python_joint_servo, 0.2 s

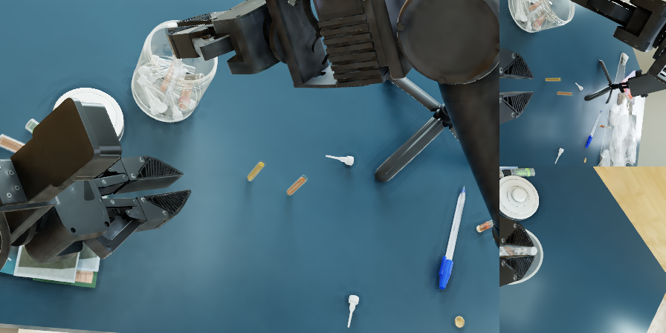R joints -53 -1 40 -82 -47 82 -14, 551 105 115, 41 39 -82, 68 -73 -1, 9. L joints -5 72 -38 -123 45 8 -16, 375 105 104, 40 -79 -47, -89 -46 0, 16. Camera 116 226 703, 43 -29 -86, 1 -94 33
right.servo_j([-0.931, -0.011, 0.693, -1.428, -0.823, 1.423, -0.252])
right.gripper.move(0.009)
left.servo_j([-0.095, 1.255, -0.659, -2.155, 0.779, 0.139, -0.280])
left.gripper.move(0.016)

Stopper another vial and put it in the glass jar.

right.servo_j([-0.941, -0.039, 0.785, -1.362, -0.858, 1.317, -0.248])
right.gripper.move(0.000)
left.gripper.move(0.015)
